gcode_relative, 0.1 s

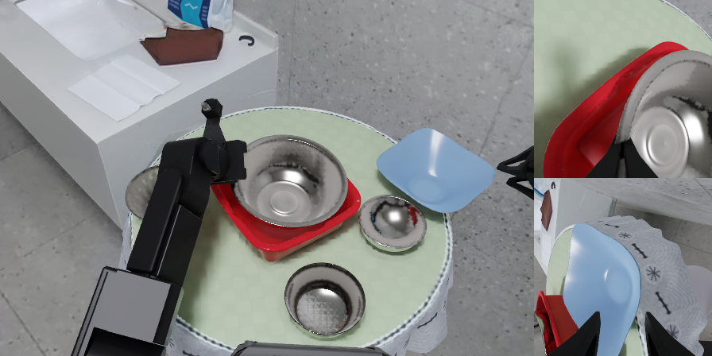R 631 -393 104, 58 49 -65, -27 -64 -72, 36. L 621 96 104, 60 -38 -71, -16 -92 36, 2. Camera -15 26 769, 68 2 -74, 4 -100 1

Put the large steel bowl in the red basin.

T1 G91 G1 X0.0 Y0.0 Z0.0 A0.0 B0.0 C0.0 S35.4
T2 G91 G1 X-0.1 Y-0.2 Z-2.3 A0.0 B0.0 C0.0 S0.0
